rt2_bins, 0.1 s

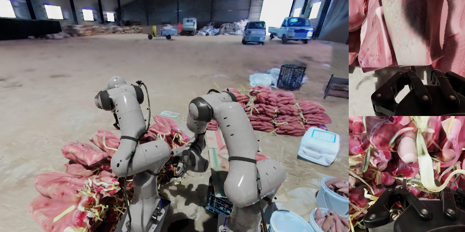R 370 282 56, 27 91 -31, 88 -36 -31, 63. L 477 620 162, -19 -38 -90, -93 37 4, 32. Camera -520 -73 883, 86 25 -45, 28 -96 0

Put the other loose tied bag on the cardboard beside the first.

0 128 128 128 128 128 128 74 127 126 127 128 128 128 159
